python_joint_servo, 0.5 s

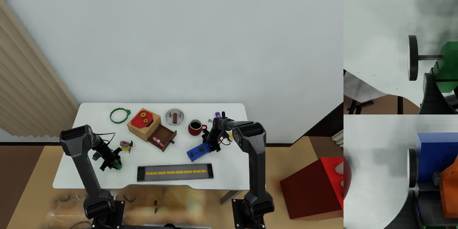R joints 12 130 -72 14 41 62, 349 -183 65, -8 15 -99, -88 -47 0, 60. L joints 21 128 -53 -24 36 -14, 246 337 42, -20 -29 -94, 83 -56 0, 26. Camera -110 18 1065, 57 1 -82, 0 -100 -1
right.servo_j([0.216, 2.261, -1.257, 0.241, 0.710, 1.079])
right.gripper.move(0.060)
left.servo_j([0.359, 2.236, -0.927, -0.419, 0.630, -0.251])
left.gripper.move(0.026)

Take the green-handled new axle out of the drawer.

right.gripper.move(0.019)
left.servo_j([0.372, 2.238, -0.928, -0.433, 0.625, -0.254])
left.gripper.move(0.000)
